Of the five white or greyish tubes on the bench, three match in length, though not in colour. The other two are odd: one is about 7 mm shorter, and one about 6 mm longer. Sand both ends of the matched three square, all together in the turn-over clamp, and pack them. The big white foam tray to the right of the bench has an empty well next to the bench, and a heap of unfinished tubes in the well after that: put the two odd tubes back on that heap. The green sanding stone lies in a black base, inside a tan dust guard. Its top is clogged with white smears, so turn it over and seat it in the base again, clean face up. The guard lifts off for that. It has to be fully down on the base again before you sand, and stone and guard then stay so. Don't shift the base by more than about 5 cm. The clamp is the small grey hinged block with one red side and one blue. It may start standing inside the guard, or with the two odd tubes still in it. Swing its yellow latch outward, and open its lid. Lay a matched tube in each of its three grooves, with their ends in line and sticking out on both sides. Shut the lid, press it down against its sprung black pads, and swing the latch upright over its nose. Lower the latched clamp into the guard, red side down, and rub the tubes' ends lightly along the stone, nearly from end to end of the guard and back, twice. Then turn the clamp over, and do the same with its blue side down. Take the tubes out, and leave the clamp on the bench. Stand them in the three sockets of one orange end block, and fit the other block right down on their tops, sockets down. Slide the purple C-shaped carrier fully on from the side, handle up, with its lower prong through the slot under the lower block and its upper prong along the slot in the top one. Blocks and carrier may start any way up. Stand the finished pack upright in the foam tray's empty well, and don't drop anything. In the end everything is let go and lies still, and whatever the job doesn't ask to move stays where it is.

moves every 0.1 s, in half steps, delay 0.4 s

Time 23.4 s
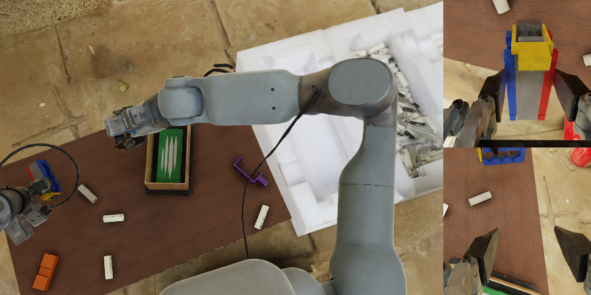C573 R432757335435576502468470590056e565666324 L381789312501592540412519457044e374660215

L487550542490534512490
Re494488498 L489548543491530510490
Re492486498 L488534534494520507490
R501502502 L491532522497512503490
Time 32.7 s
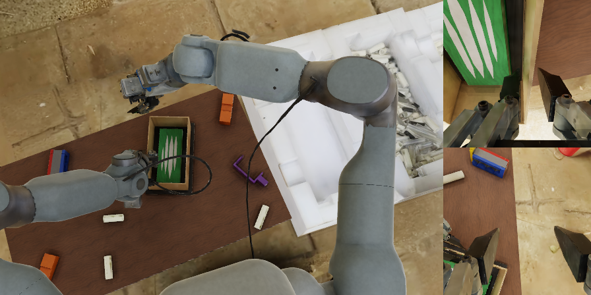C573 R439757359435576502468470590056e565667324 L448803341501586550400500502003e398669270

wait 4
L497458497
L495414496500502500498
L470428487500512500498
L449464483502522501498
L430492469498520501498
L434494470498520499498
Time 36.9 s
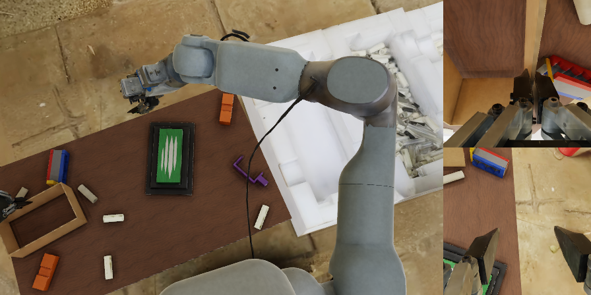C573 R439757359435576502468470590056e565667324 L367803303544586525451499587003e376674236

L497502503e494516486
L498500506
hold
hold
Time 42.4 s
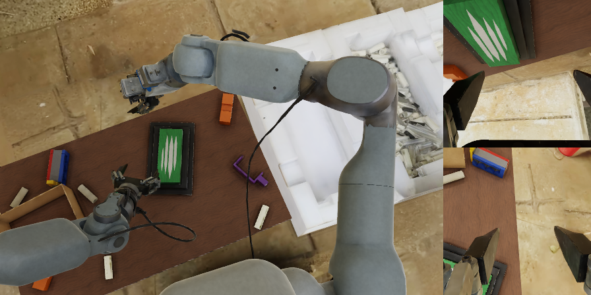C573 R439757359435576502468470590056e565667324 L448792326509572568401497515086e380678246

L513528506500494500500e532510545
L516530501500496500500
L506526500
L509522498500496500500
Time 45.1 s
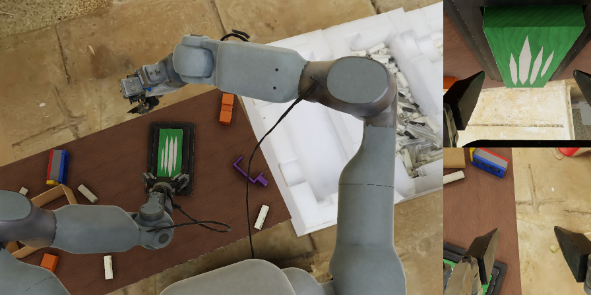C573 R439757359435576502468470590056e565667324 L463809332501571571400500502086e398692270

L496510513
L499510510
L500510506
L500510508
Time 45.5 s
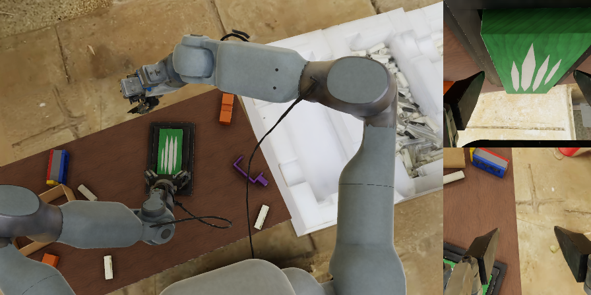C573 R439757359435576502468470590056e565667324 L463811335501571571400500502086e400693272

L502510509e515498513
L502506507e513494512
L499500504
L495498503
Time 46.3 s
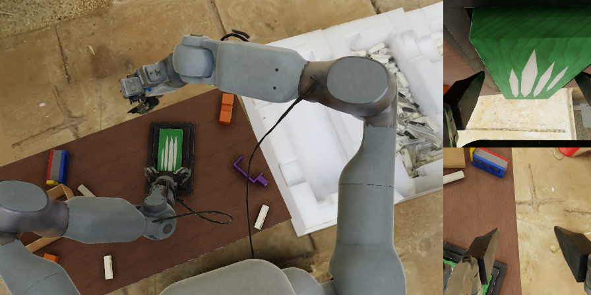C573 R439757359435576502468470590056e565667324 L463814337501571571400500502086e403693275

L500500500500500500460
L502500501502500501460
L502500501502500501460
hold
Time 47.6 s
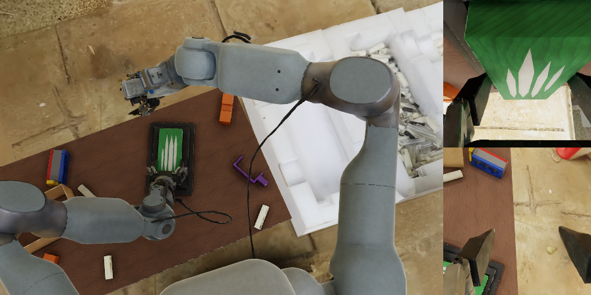C573 R441758358432573504467464587081e569668324 L463810337502571570400502501070e400691272

R548532464516486515500e569536485 L508488488497496461490
R548530464516486515500e566538482 L505486489499494462490
R546528466516488515500 L505486489499494462490
R546526466516488515500 L505486489499494462490
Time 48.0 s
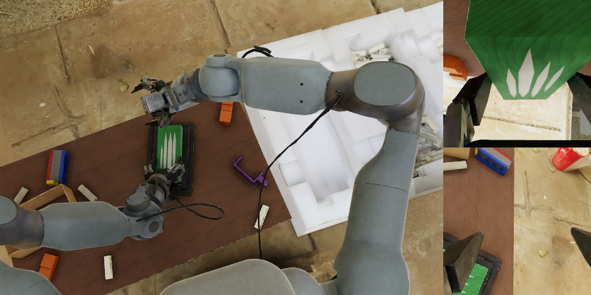C573 R448761355426567506464453581086e579670322 L464804336513570571402519500070e393688265

R548530466514488515500 L503486490499494462490e477506458
R549530469516488515500 L503486490499494462490e483502466
R549530469516488515500 L500488492501496463490
R549530469516488515500e547540475 L500490492499496462490
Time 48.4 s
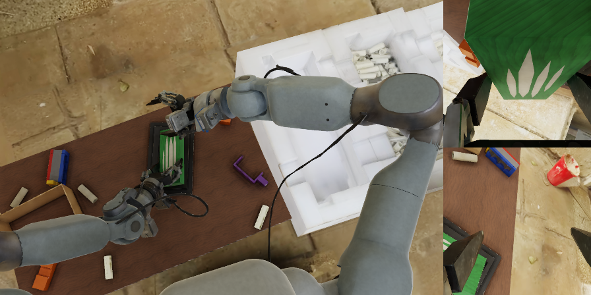C573 R457767349419558507463438569086e591676319 L466802333530565570411545496070e384691253

R548530471516488515500e543542473 L499492489498494464490e491508481
R548528473516488515500 L500486492499494462490e498504493
R547526476516488515500 L503488490498496464490
R551530478516490515500 L498490491498494464490
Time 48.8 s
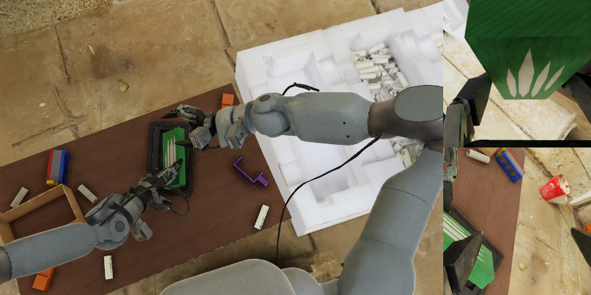C573 R466772343412547506464425556086e600681315 L468799331545555571427568493070e380693245

R552532478516490515500 L501490490499494462490
R551532476517488513500 L501488490499494462490e507514511
R552530480517490513500 L500488492499494462490e512510522
R550530480516490515500e516538480 L503490489500498465490
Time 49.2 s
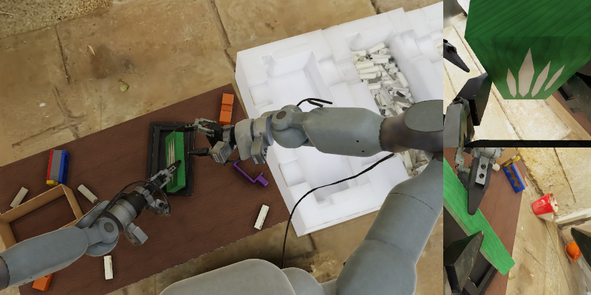C573 R475776337407536502469415541086e607688310 L469797328556542572449586490070e379696242

R548532479515490513500e511538483 L501492490498496464490
R530520492508496507500 L500498494498496479490e517504534
R514516494508496507500 L504494493500498479490e521504540
R508516486513492512500 L503486490499498468490
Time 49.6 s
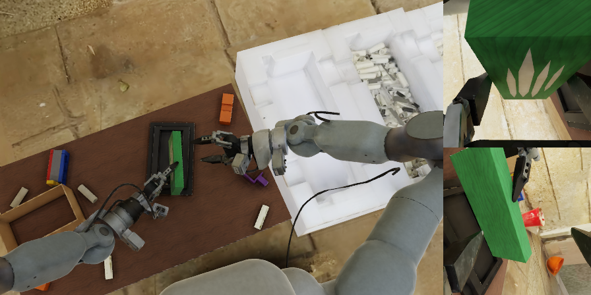C573 R484781331403525497476407526086e610694307 L470793326563525574476596488070e380700243

R495522488508494507500 L500492492500498473490
R484516497 L500500494499498483490e526508539
R477504499 L501498496499498489490e521502534
R484504499 L501496498500500492490
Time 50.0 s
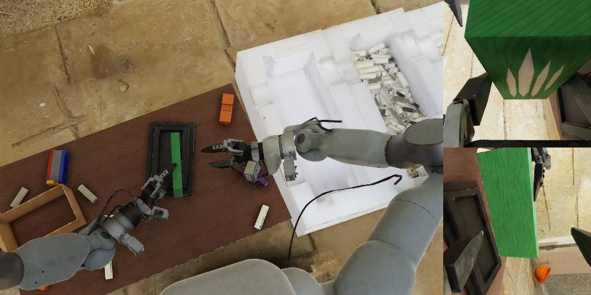C573 R489785327402516492483403516086e611700306 L471791324565510575500599487070e384703249

R488506498 L498494499500500492490
R487504500502500501500 L498496499500498492490e513500519
R488504498 L500496500500498492490e516500524
R490502499 L502498499
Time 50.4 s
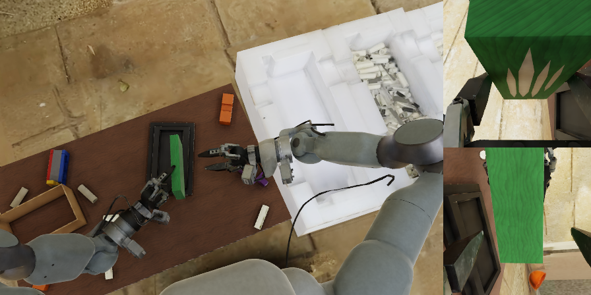C573 R486788326402516491483403515086e608703307 L472791323565504576510599486070e388705255

R490504499 L496494501500500494490
R491502502 L498492501
L498496501
L499496502e506498508
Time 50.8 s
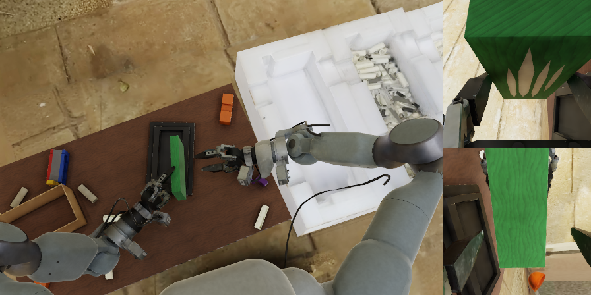C573 R484788326402516491483402514086e606704308 L472791322565502576514598486070e390706257

L499496502e506498508
L499496502
L496494505
L496494505
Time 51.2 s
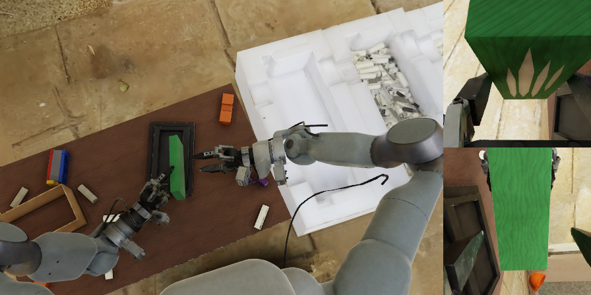C573 R483788326402516491483402514086e606704308 L472791322565500576516598486070e391706258

L499496504
hold
hold
hold
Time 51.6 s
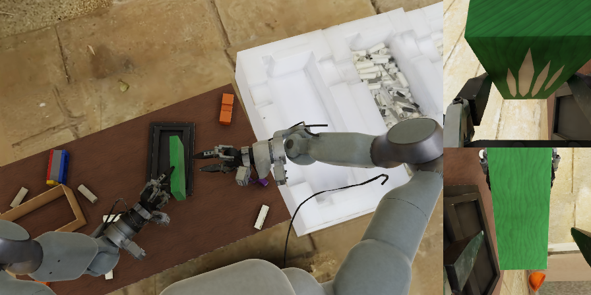C573 R483788326402516491483402514086e605704308 L472791322565500576516598486070e391706259

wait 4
R482506497499498502500
R466510496499496502500
R460508494
R480504498499498502500
R484504497
R482504497
R478502496
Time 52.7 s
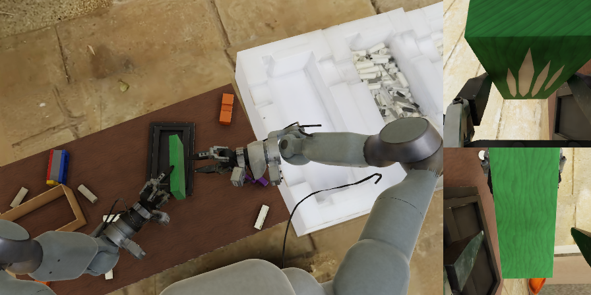C573 R477790325402515490484402514086e602706310 L472790323565500576516598486070e391706259

R484502497
R488502498
R488502498
R488502498
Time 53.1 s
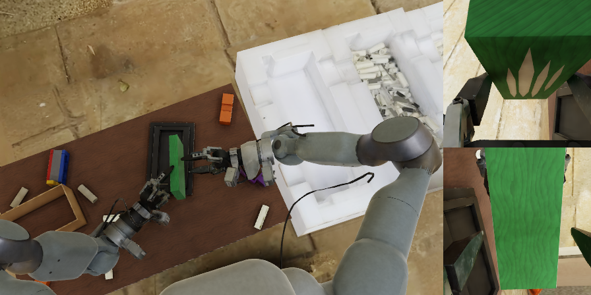C573 R474791325402514489484402514086e599708311 L472790323565500576516598486070e391706259

R488502498
R490502497
R494500498
hold
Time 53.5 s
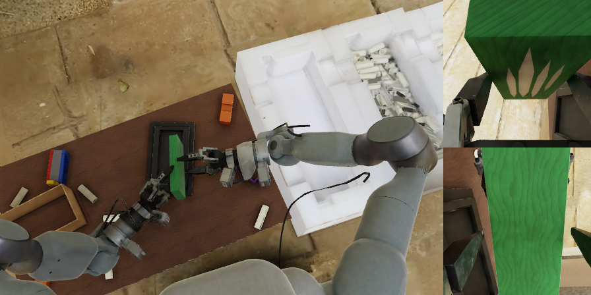C573 R472791325402515489484402514086e598709311 L472790323565500576516598486070e391706259

hold
hold
R500500500500498500460
R500500500500498500460
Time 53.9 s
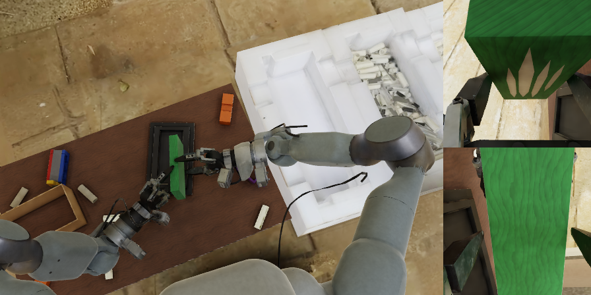C573 R470791325402515489484402514086e597709311 L472790323565500576516598486070e391706259

R500498500500500500460
R501500498500500500460
R501500498500500500460
R501500498500500500460
hold
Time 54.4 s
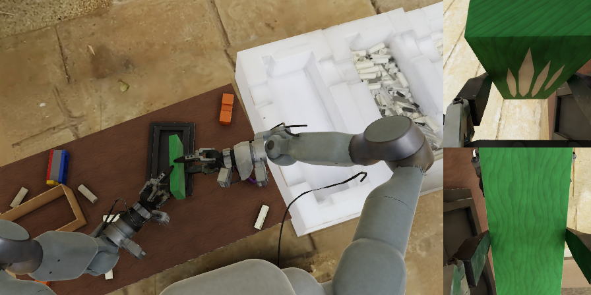C573 R470791325402514489484402514070e596709312 L472790323565500576516598486070e391706259

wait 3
L501500498500500500517
L500500500500500500517
L500500500500500500515
L498506499499498502506
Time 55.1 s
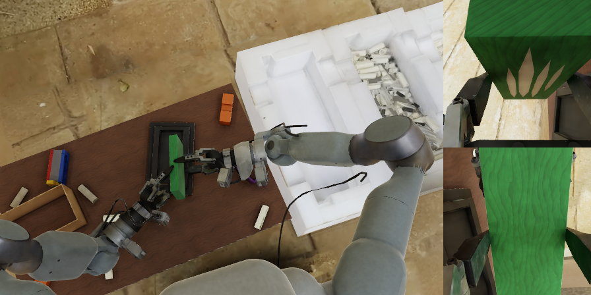C573 R470791325402514489484402514070e596709312 L472790323565500576516598486070e391706259

L499506498
L499506498
L499508498
L497508497
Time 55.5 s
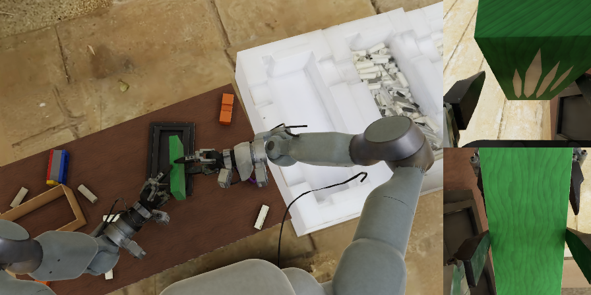C573 R470792324402515489484402514070e596709312 L472789323564499576517598487086e391706259

R504500507501500498490 L478508475
R510500516501500496490 L458508452
R513504520502500494490 L448512443
R507510519503500482490 L462492445
R498512514504500474490 L474470446
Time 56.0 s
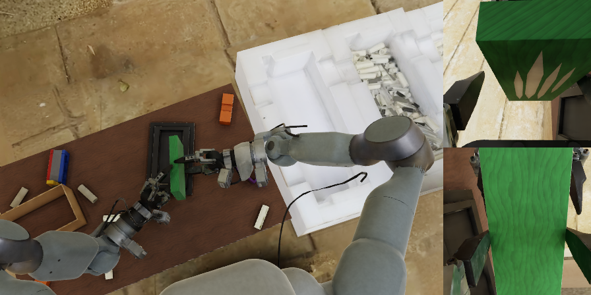C573 R470791324402515489484402514070e597709312 L471789322564498576517598488086e390705257

R493500510502500478490 L482466455
R491504508502498478490 L489460459
R493510508504498474490 L492452456e462454445
R491506508505500476490 L493454460e464458439
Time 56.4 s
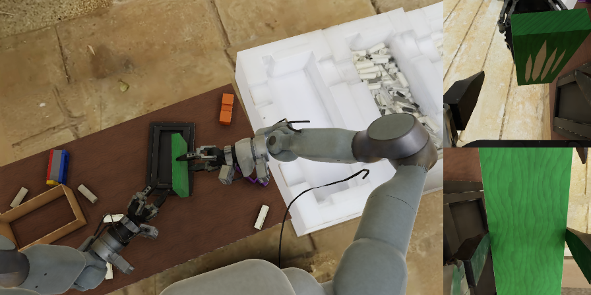C573 R472794327404524489475404513070e597706312 L464787312564499577517598488087e386702252

R488502505505498476490 L491454462
R490508505504498472490 L495448461
R489506507505498476490e489482509 L493458462
R489504507505498476490e484484510 L492460456e476462426
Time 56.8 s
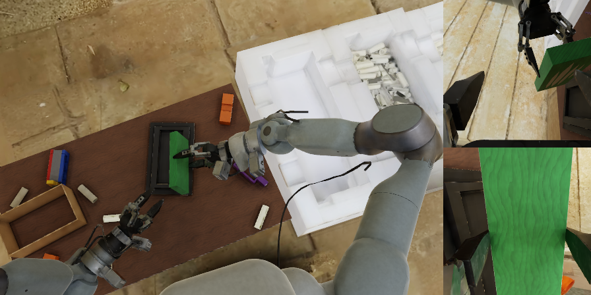C573 R470796330410543490456411511070e597699315 L461776303564499577517598487087e379693243

R489510509504500472490 L491462447e476462407
R487502509504500478490 L489472459
R487504509503498476490 L486484456
R493514510504498466490 L479492446
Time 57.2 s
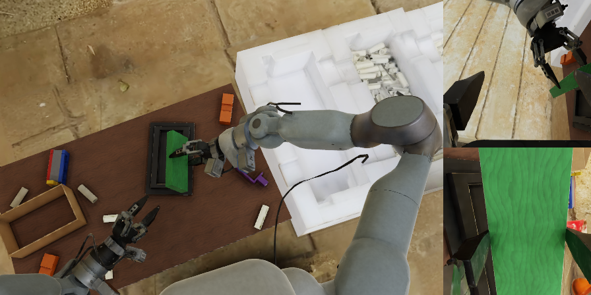C573 R470799331419558491442419508070e594694317 L461766296565499576517598488087e375685234

R485510516507498462490 L475518457e493502441
R488510519507500462490e436482518 L479538479e497524470
R490512518507500464490e435490516 L482564503
R489510517507500469490 L490576518
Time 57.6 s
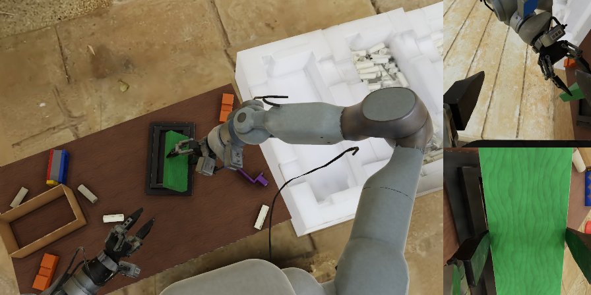C573 R468802332435575492424435507070e586690320 L458759285565499576517598488087e371681220

R489506516506498479490 L498558514
R490506518505500476490 L498560512
R498512520505502468490 L495566517
R491504516504500478490 L497554511
